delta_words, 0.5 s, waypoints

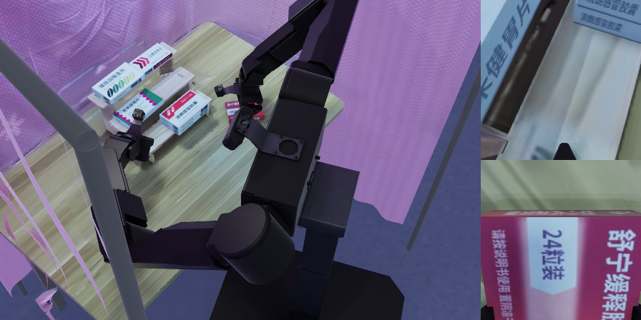R 14 1405 1250, -14 99 -3, -21 0 98, 69. L -279 1368 1081, 22 73 65, 95 0 -32, 0. Base. Camera 1423, 0 80 60, 100 0 0

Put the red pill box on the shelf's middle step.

R right 0 close 7 L down 7 near 6 tipnear 1 B500500500
